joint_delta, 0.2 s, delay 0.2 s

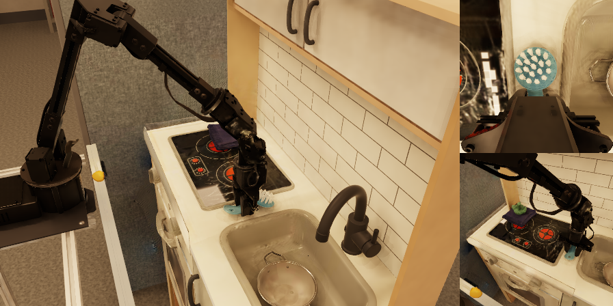R joints -19 25 18 2 46 -22, 311 -110 82, -1 1 -100, 1 -100 -1, 24. Camera 90 -654 592, 28 78 -56, 94 -34 0

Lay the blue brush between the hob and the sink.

R500503500500498500476
